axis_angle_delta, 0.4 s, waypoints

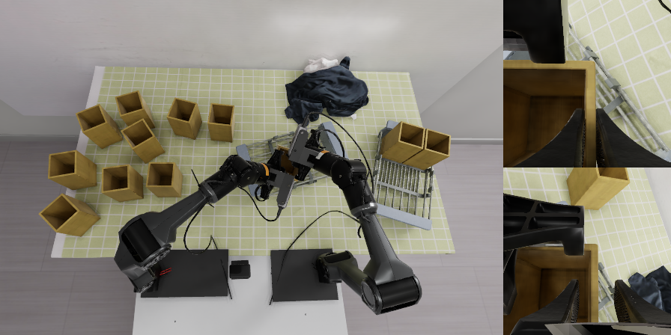R 326 -165 247, 57 40 -72, 82 -31 47, 30. L 260 -141 203, 19 -61 -77, -83 32 -46, 6. Camera 3 0 982, 35 -5 -94, -4 -100 4

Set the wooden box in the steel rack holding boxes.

right position: 0.2 0.1 -0.5; rotation: 0.31 0.95 -0.10 0.9; gripper: 3.0
left gripper: 0.0
